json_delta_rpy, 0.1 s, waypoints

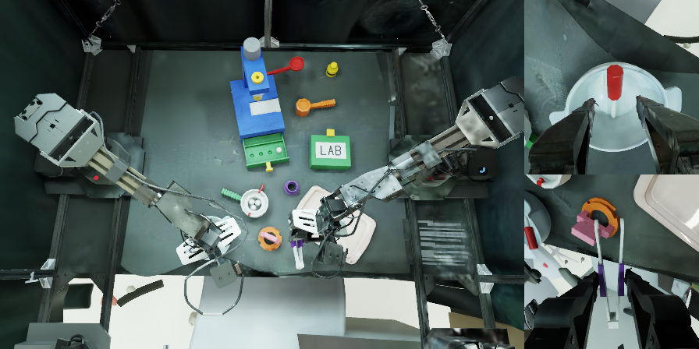R -222 -79 107, -36 43 -83, -10 -90 -42, 27. L -242 137 94, -12 -3 -99, -50 87 3, 34. Camera -300 20 983, 27 -1 -96, 1 -100 1

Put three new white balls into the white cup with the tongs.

{"right": {"position": {"x": 30.3, "y": -39.8, "z": -30.0}, "rotation": {"roll": -9.9, "pitch": -9.7, "yaw": 9.9}, "grip": 0.39}, "left": {"position": {"x": 0.0, "y": -0.3, "z": -0.2}, "rotation": {"roll": 0.0, "pitch": 0.2, "yaw": 0.1}, "grip": 0.51}}
